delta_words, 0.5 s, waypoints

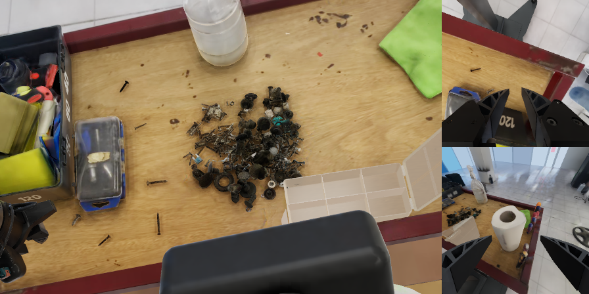R 354 637 317, -41 58 71, 86 -2 51, 89. L -425 811 223, -4 100 6, -89 -1 -46, 33. Camera 869, -15 90 40, 99 16 0

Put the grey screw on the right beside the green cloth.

L right 29 down 10 away 29 tipaway 7 cw 34 tipleft 5 close 10
